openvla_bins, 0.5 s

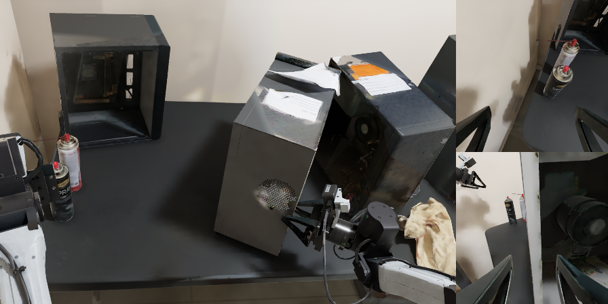R 143 137 879, -91 -35 23, 39 -51 76, 48. L -398 61 724, -45 -11 89, 88 -22 42, 91. Camera 862, 15 -72 -68

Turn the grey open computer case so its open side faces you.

117 125 131 128 120 125 110 128 128 128 128 128 128 238
